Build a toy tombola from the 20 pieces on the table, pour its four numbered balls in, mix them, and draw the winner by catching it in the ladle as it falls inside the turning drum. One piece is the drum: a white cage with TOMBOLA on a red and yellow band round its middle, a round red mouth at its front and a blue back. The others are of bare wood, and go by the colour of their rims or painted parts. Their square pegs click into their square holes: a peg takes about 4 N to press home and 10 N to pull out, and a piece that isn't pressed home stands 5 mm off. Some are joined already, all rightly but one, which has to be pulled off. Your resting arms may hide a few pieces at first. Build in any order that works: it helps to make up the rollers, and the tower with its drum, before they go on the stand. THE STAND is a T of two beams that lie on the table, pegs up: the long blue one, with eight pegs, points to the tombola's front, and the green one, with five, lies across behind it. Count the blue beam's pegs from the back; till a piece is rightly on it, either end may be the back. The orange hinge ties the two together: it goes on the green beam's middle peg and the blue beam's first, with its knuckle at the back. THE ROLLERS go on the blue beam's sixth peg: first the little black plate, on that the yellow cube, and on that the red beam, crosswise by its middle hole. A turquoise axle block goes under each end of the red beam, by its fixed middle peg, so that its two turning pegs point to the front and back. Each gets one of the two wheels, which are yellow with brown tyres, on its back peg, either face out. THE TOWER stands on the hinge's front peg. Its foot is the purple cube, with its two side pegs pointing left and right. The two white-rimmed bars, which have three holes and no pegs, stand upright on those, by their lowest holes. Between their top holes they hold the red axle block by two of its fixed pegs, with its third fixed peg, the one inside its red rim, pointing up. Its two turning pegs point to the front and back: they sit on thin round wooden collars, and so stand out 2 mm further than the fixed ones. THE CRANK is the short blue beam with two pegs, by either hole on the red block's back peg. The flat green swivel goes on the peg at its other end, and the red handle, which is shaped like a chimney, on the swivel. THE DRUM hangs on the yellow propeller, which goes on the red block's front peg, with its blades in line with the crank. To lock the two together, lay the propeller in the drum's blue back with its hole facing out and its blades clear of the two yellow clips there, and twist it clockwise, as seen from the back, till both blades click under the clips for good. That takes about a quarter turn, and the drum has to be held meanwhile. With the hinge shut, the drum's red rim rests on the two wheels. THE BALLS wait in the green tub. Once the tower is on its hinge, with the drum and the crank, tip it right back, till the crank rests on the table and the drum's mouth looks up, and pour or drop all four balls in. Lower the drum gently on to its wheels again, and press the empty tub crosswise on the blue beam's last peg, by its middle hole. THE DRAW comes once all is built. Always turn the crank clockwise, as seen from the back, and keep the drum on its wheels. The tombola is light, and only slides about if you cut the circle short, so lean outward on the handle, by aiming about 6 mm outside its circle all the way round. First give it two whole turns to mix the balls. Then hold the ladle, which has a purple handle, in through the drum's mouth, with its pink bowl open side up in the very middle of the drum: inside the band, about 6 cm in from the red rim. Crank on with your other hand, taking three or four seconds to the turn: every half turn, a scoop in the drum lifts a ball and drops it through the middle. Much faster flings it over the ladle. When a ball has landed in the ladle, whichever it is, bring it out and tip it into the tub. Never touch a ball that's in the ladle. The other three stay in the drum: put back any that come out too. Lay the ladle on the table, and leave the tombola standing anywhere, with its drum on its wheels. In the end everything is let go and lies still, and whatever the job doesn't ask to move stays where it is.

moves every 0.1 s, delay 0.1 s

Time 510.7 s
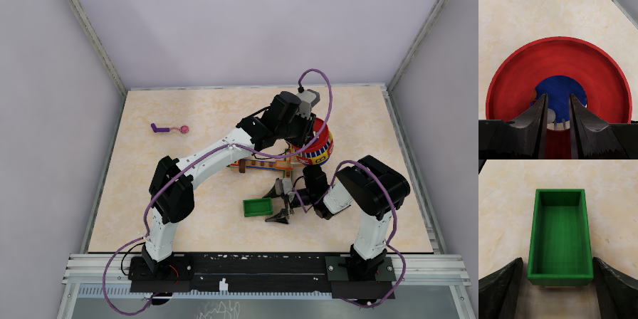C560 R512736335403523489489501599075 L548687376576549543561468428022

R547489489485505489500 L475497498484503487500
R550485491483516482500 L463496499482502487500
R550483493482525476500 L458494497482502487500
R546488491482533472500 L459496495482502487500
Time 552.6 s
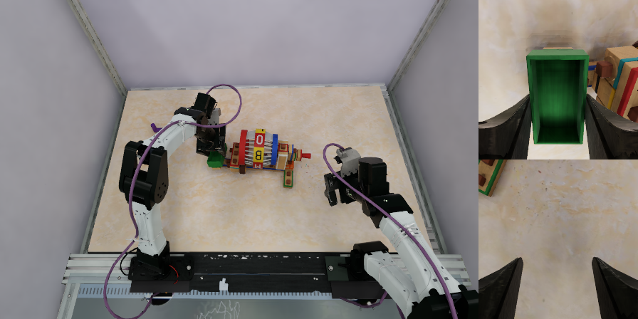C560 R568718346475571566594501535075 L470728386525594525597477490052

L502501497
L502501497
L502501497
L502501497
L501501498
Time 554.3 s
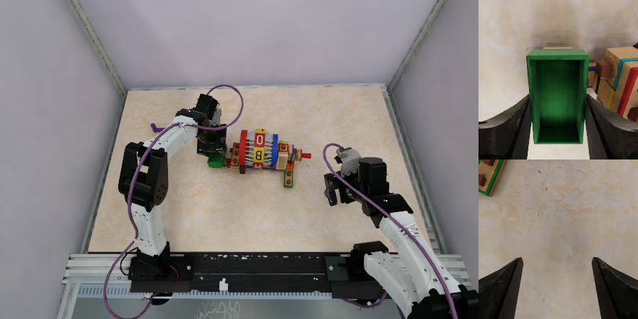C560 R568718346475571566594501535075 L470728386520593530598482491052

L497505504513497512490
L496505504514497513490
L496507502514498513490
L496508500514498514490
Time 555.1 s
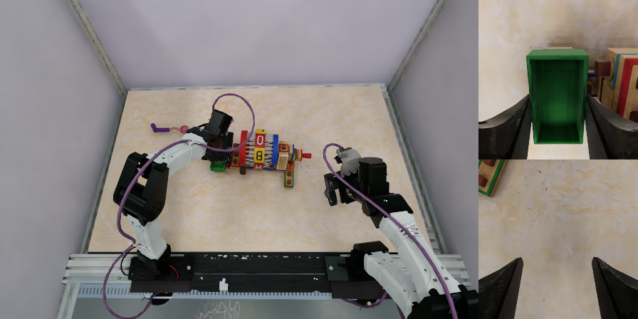C560 R568718346475571566594501535075 L472729383505587549599500490052

L490528482489501504490
L490528482489501505490
L490528482489501505490
L490528481488501505490
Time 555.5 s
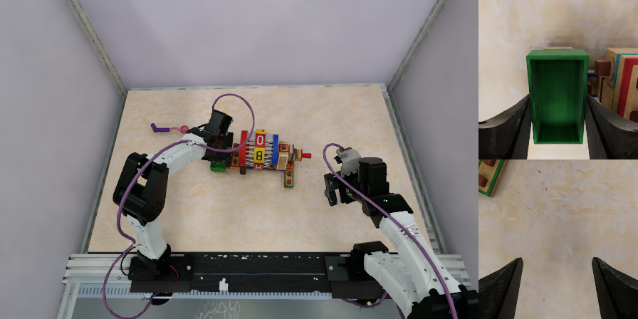C560 R568718346475571566594501535075 L472729383505587549600500490052

L494517490493501503490
L496507498497501502490
L498503501499501501490
L499499504500501500490
L499499504
L499499504
L499499504
L499499504
L499499504
L499499504
L499499504
L499499504
L499499504
L499499504
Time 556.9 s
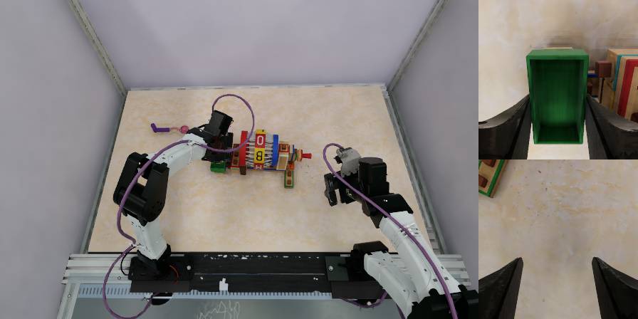C560 R568718346475571566594501535075 L472730383505587548600500491052

L500499504
L500499504
L500499504
L500499504
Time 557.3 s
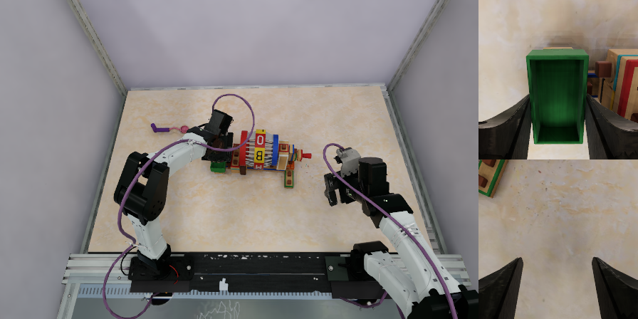C560 R568718346475571566594501535075 L472730383504588548600500491052

L500499503
L501499503502501500514
L501500502501501500512
R499501499 L500500500501501501511
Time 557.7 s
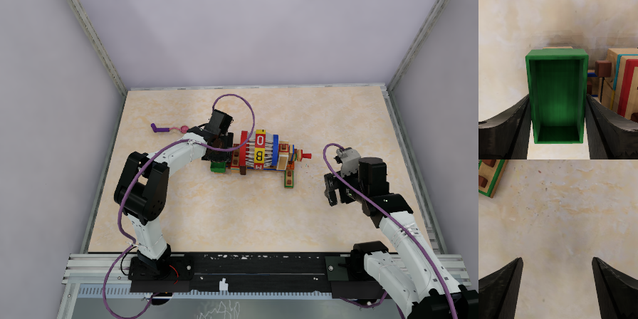C560 R568718346475571566594501535075 L472730382505589546599500489057

R499501499499501501500 L497497505503497501500
R497501498496504505473 L496494504503495501500
R495501496492508509473 L495493502502495502500
R490499495485515517480 L493484497500495503500
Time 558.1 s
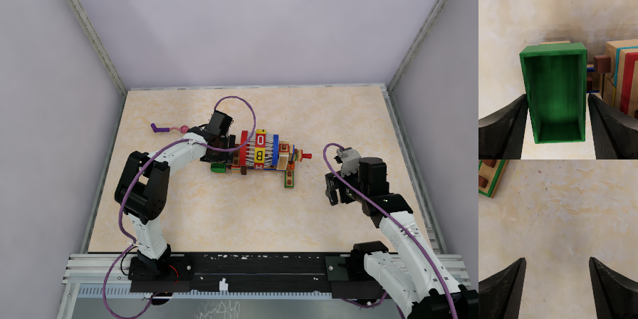C560 R568719346475571566594502534059 L472731381506590544599500486063

R486495495480520523500 L492476493498495504500
R483488500476527528500 L494453497501496501500
R481486502473531530500 L496433503506496499500
R481485504471533531500 L491430537519495491500
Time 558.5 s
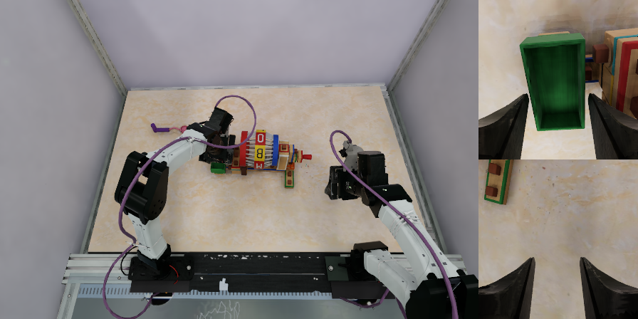C560 R565718346473577557596523514049 L472727378506592538599500485063

R481486504470533530500 L484432570533494485500
R483486506470534529500 L468453584537493485474
R483485508470534527500 L454470591539490487474
R485486510470535526500 L446483581537491491481
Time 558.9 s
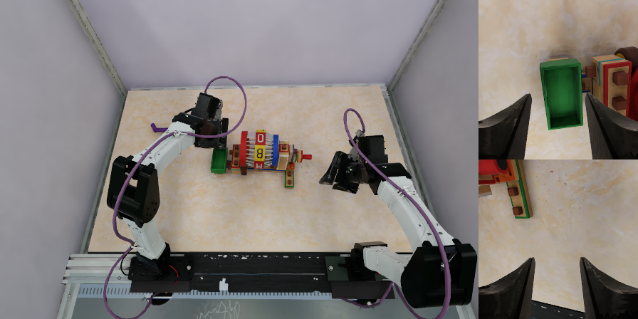C560 R561714350469583546586545475049 L468716391517584552598489485048

R486486512469536525500 L445487572537492493500
R488487513469536524500 L441485566538493496500
R489488515468536523500 L436485561538492498500
R490489516468536522500 L430483553538492501500
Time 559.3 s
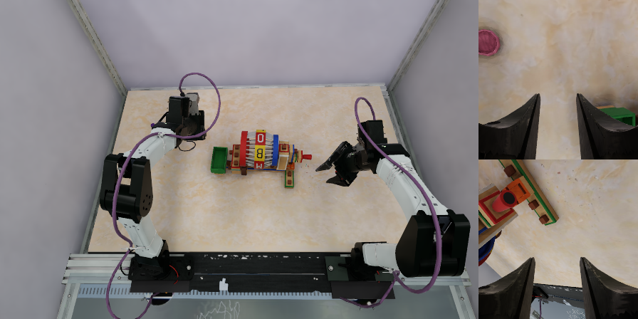C560 R558711356464587534561550438049 L452721406519569569598485487038

R491490518467537521500 L427479546539492503500
R493492518467537520500 L424474536540492505500
R494494519466537520500 L422470528540492508500
R496497521467536518500 L422469517539491510500
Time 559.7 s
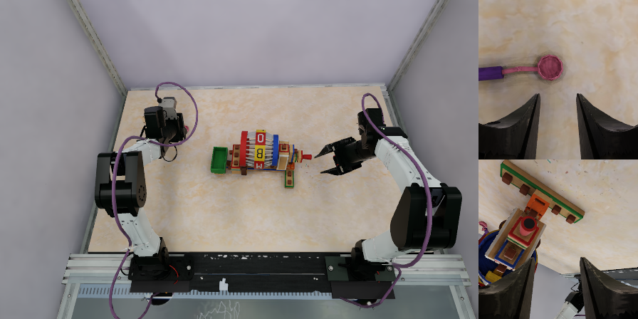C560 R557710364459588524527537411049 L431726413516553584599488489038

R496499523468535517500 L421468509537490512500
R493503519475527513500 L433476506529490510500
R490506515482519510500 L445482507522490509500
R490506505488510507500 L466484510516491506500
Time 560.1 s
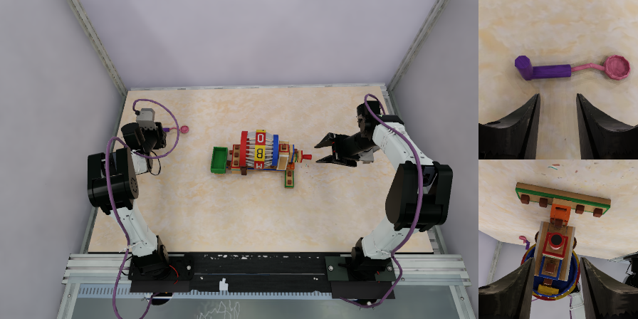C560 R556712373454587516496516401049 L411729413508536593600496493038

R491504500493503504500 L480487510511492503500
R492500498497500503500 L486484508509493502500
R492497498498500503500 L486480507509493501500
R494497498498500503500 L486477508509493502500
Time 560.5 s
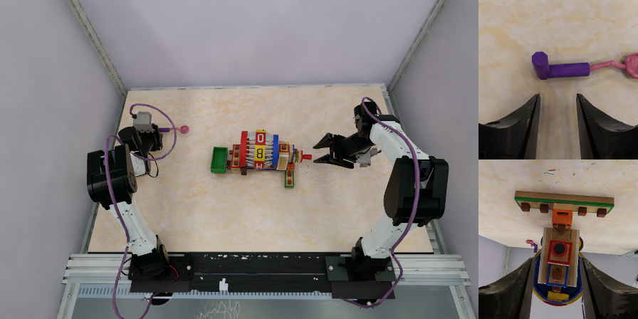C560 R555714374453587513490510401049 L408732413507534594600498493038

R495497498497500503500 L486476508510492502500
R495497497497500503500 L485476508510492502500
R495497497497500503500 L485476508510492502500
R495498497497500502500 L486477507509492501500
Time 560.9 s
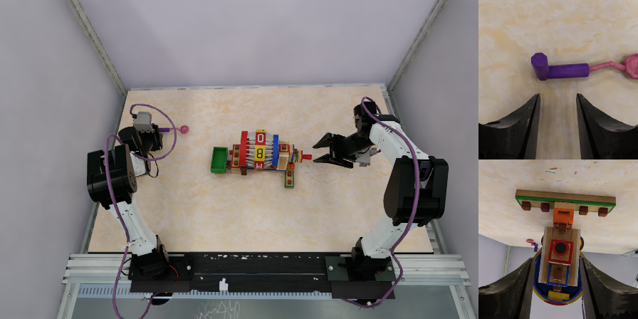C560 R555713374452587514490510401049 L408731414506533594600499493038

R496498497497500502500 L487481505507493501500
R498500497 L490484503505494500500
R500500497 L493488502504496500500
R501501498 L496491501503498500500
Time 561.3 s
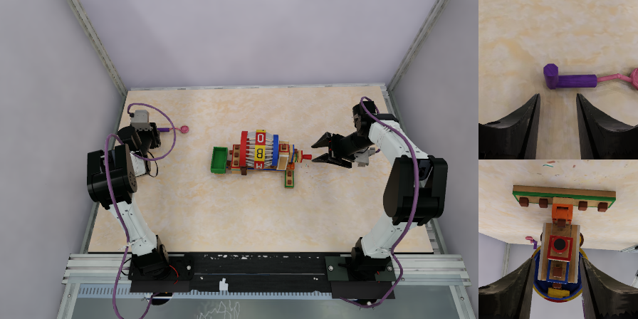C560 R554713374450586512490508401048 L405729415501528596600500499038

R501500499 L498492500
L500495499
L501497499
hold
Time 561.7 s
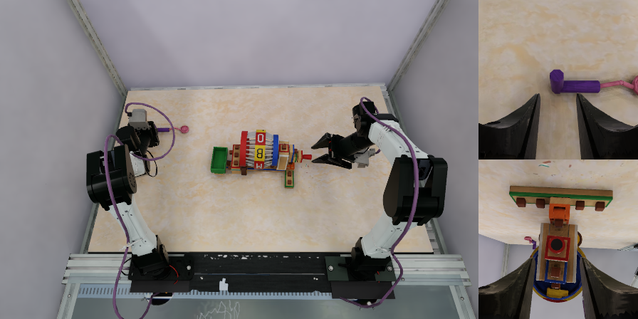C560 R554713373450586511490507401048 L404726416500526597600500500038

L501503499
L501504499
L501503499
L502503499
L502503499
L502503499
L502503500
L502502500
R499502500498501500500 L502502500
R497504499496501500500 L501502500
R494507500494501500500 L501502500
R492511500491501500500 L501502500
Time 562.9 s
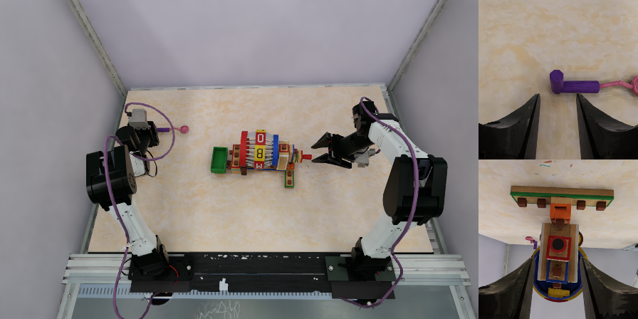C560 R554713374450586511489506401048 L404726415500526597600500500038

R488513501493500500500 L501502500
R487513502496500500500 L500502500
R487512501
R488511500
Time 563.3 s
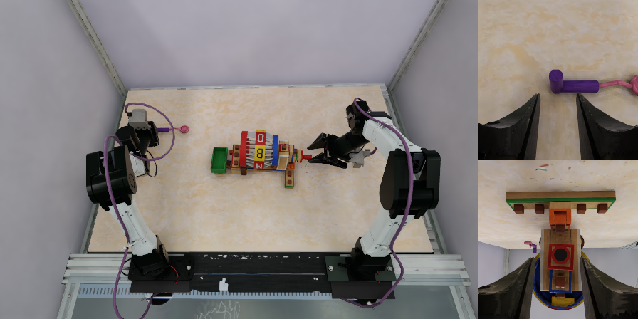C560 R550716375450586506490501401048 L404726415500526597600500500038

R490512499
R493513496498500499500
R496513494497500499482
R498511494497499499482
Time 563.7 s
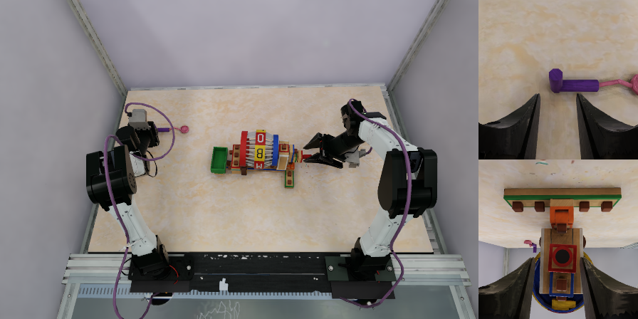C560 R548717375449586507489501401046 L404727415500526596600500500038

R499510494498499499481
R499510494498499499493
R499509494498499499495
R499509495
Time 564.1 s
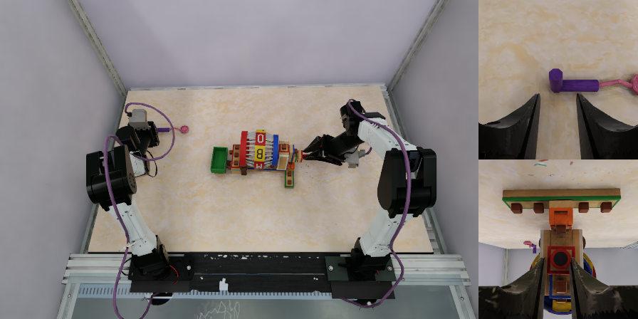C560 R547717375449586506489501401025 L404727415500526596600500500038

R499508495
R500506497
R500504498500500499482
R501501500501500499482
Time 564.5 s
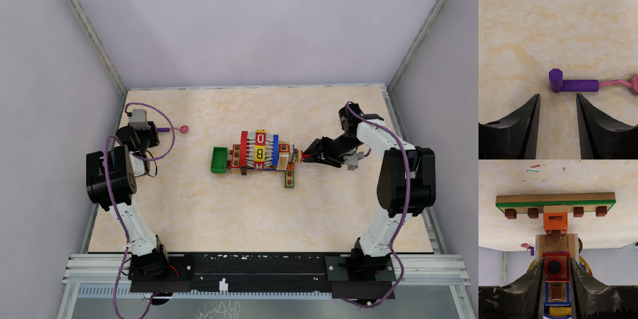C560 R547719374449586504490499401019 L404727415500526596600500500038

R501501500500500499488
R501500500500500499490
R501500500500500499490
R501500500500500499490
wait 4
L499502505
L498504509500499501500
L497509519
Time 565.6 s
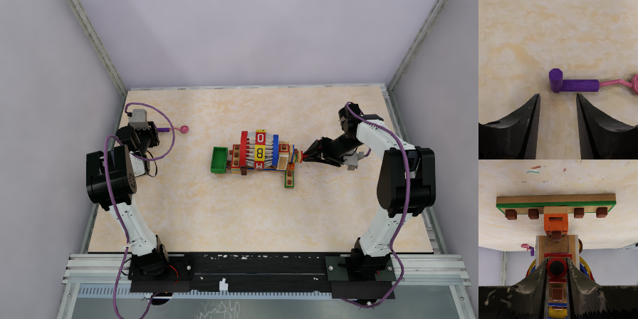C560 R547719374449586504490499400017 L404727416500527596600500500038

L498512525
L500511523
L501508516
L502501508501499500491
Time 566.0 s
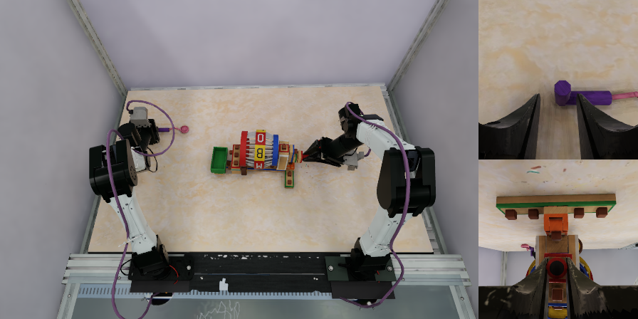C560 R547719374450586504490499400017 L402733422500528596600500500038

L503495506502499501491
L502493505503499501487
L503494504502499501493
L503494504502499501495
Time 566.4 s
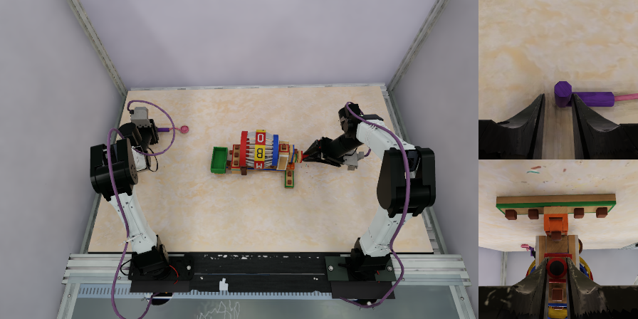C560 R547719374450586504490499400017 L403733422500528596600500500026

L502494504
L502494504
L500494504
L499495502502499500482
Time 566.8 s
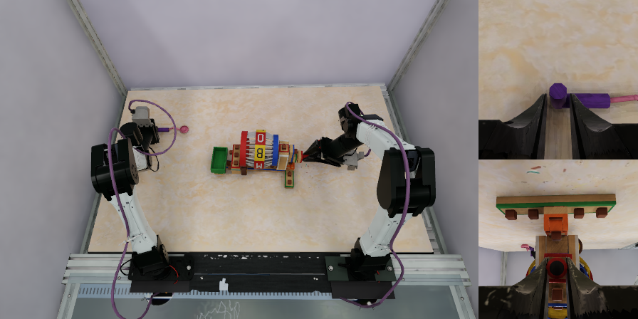C560 R547719374450586504490499400017 L403733423500528596600500500023

L499496502502499500482
L499498501501500500489
L500499500501500499491
L501500500500500499491
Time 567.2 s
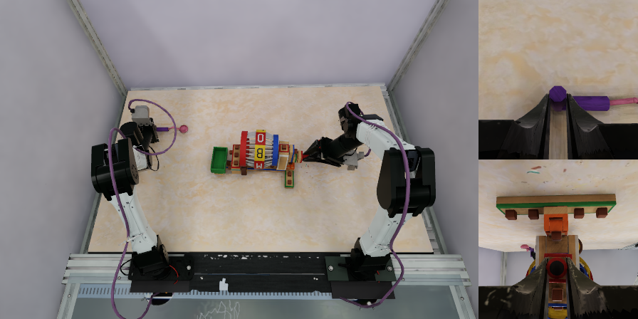C560 R547719374450586504490499400017 L403732423499526596600501501015

L501500500500500499491
hold
hold
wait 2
R500504502 L500501498499500500490
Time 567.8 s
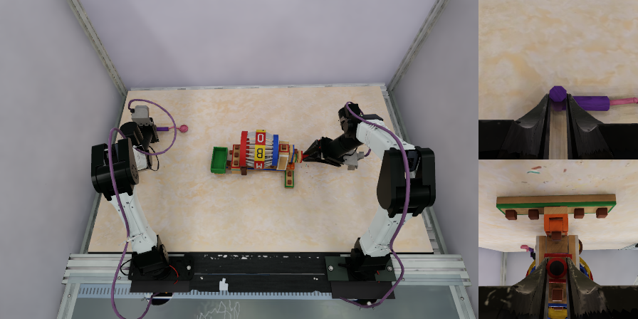C560 R547719374450586504490499400017 L403731423499526597600501501016

R500509503501500500490 L500501497497500500490
R499508494 L500493496496499500490
R499507485499500500490 L500484495495499499490
R499503478497500500490 L510470493496498500490
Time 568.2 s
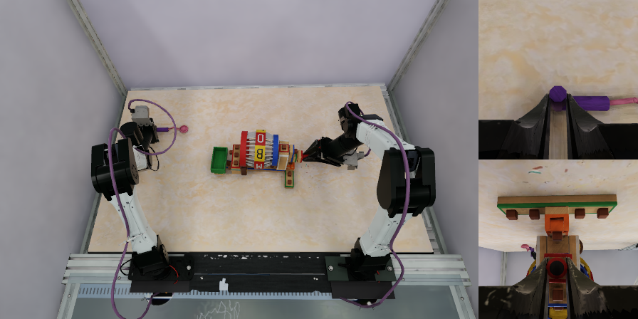C560 R547720374450586505490500400017 L403732423499528596600500501016

R499498472496500500490 L520458490
R499492470495500499490 L532453487
R499487469495500500490 L539460481499499500490
R499482472494500500490 L540476471497499499490
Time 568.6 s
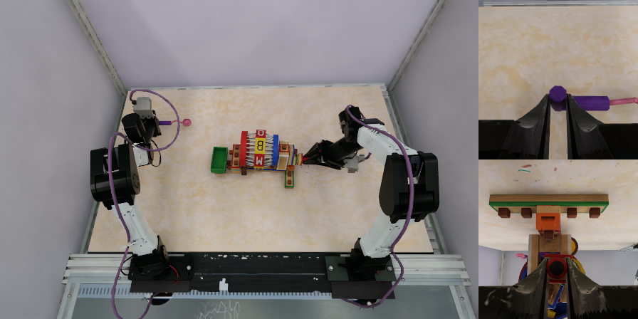C560 R547719370451587506491501400017 L410718423499525597600501501016

R499479474494500501490 L539489465494499499490
R499477480495500501490 L536495462493498499490
R499475485496500501490 L535492462494498500490
R499473491497500501490 L533492459495498500490
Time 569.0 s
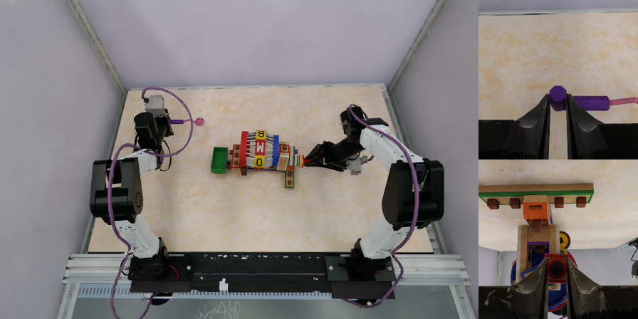C560 R547713366452587503491499400017 L427709414502526597600500498016

R500473496 L532493457495498500490
R500473503 L529497454494498500490
R501475508 L527500453494498500490
R500480513501500502490 L525504450494498501490
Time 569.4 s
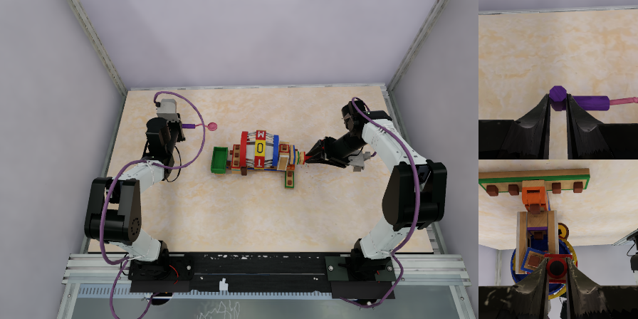C560 R547707367452588503491498400017 L438704405504525597600500495016

R500487515 L523507448494498501490
R500494515498500503490 L519509451495499501490
R500496519499500504490 L515509456495500501490
R501499524501500504490 L507510468496500501490
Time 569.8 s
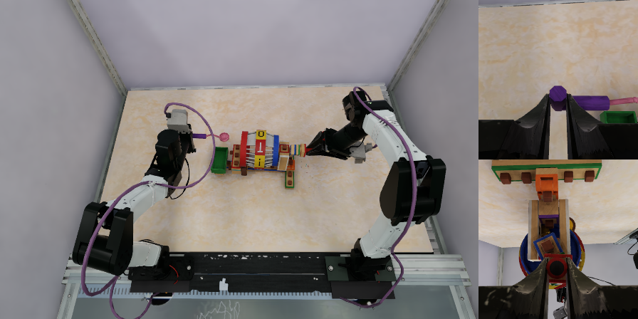C560 R547704371453588503491498400017 L448700392508524597600499492016

R501502527502500504490 L503512478496500502490
R501507527502501504490 L499515486495499502490
R500511525502501504490 L497517489495499502490
R500515523503501503490 L495516490495499502490
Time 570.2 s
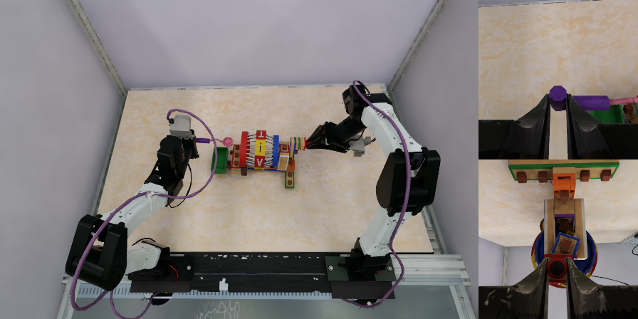C560 R548704377453588503491499400017 L451699387509523597600498491016

R500518522503500503490 L495515491495499502490
R500521518503500503490 L495514491495499502490
R499522515504500503490 L495514491496499502490
R499523510504500503490 L495512492496499502490
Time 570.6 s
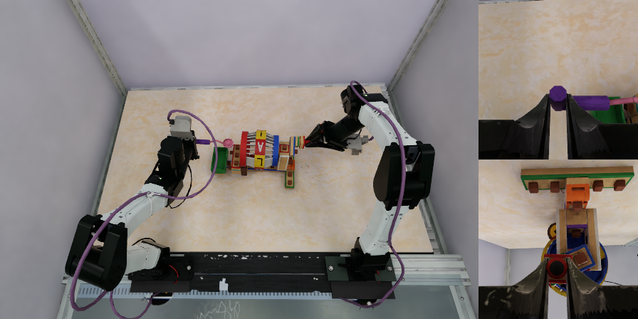C560 R548709381452588503491499400017 L451700386509525596600499491016

R498526507504501503490 L496508495497499501490
R498527502503500503490 L498503499
R497526498502500503490
R496522493502500503490
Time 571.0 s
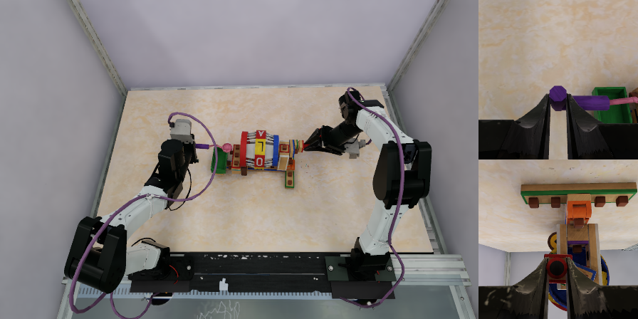C560 R548715381452588504491499400017 L450703384508528596600500491016

R496519491503501503490 L500498501
R497514488504501502490 L500498501
R498508487504501501490 L501498501
R498505483 L501498501
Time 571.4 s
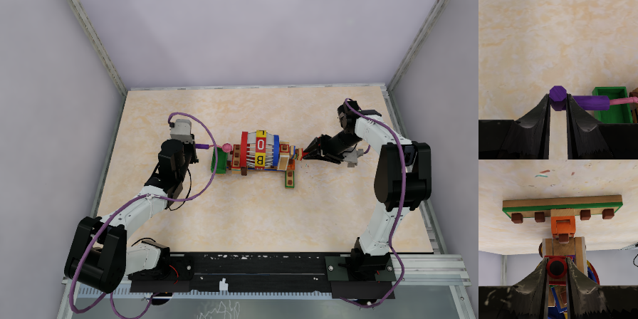C560 R547720376450587502491498400017 L450703384508528596600500491016

R498503476499501501490 L501498501
R498496473
R498488475496500500490
R498489483498500500490
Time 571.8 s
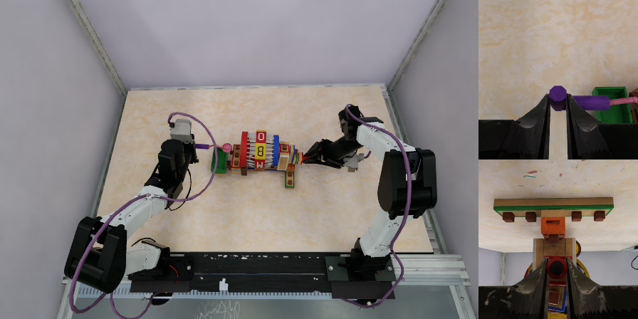C560 R547720372451587505491500400017 L450703384508528596600500491016

R498491488499500501490
R497493491
R497494493
R498494493500501503490
